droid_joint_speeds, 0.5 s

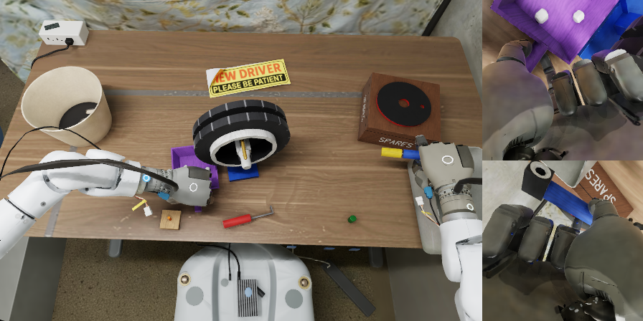R joints -90 -23 22 -123 -82 3 8, 486 -429 133, 48 -29 -83, -84 13 -53, 18, tips -33 -159 232, -32 -188 233, -9 -152 134, 12 -153 130, 32 -156 123. L joints 31 57 42 -105 85 -56 13, 415 126 26, 37 5 -93, 14 -99 0, 15, tips -50 156 225, -51 182 227, -23 155 128, -2 156 126, 18 165 120. Camera 163 4 823, 41 0 -91, 0 -100 0

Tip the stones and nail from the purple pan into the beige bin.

[-0.05, -0.40, 0.07, 0.21, 0.11, 0.51, -0.41, 1.00, 0.000, 0.000, 0.000, 0.000, 0.000, 0.000, 0.000, 0.000, 0.000, 0.000, 0.000, 0.000, 0.000, 0.000, 0.000, 0.00, 0.00, 0.00, 0.00, 0.00, 0.00, 0.00, 1.00, 0.000, 0.000, 0.000, 0.000, 0.000, 0.000, 0.000, 0.000, 0.000, 0.000, 0.000, 0.000, 0.000, 0.000, 0.000]
